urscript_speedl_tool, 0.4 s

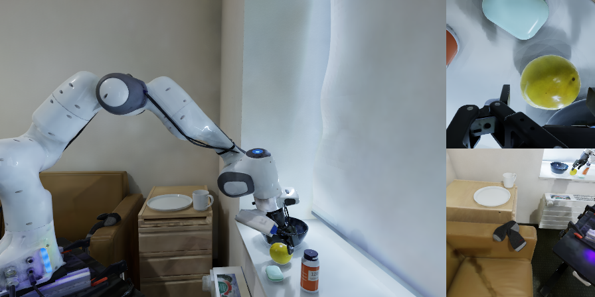R 192 425 777, 27 94 21, -61 0 79, 83. Camera 482, 0 13 99, 100 -1 0

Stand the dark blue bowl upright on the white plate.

speedl(in_tool([-0.099, -0.009, -0.082, -0.25, 0.33, 0.44]), a=5)
rq_move(117)
